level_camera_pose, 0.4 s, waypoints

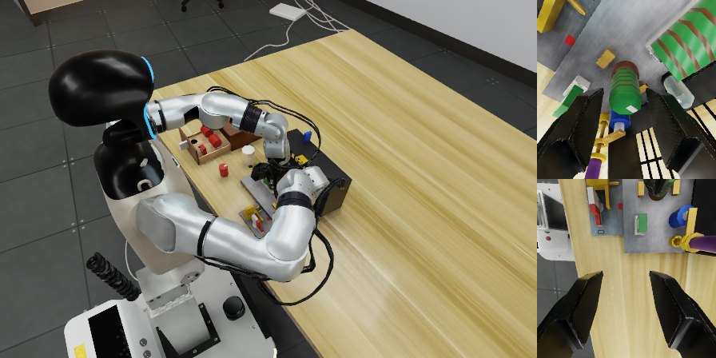R 58 668 459, -16 96 22, 84 1 54, 43. L 39 734 575, 12 99 -4, 20 1 98, 37. Camera 790, 0 76 65, 100 0 0
R515667365484596522584501554043 L510683394512599496520501598037

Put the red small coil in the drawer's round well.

R515667365485596522584501554043 L509671395512599497519501598037
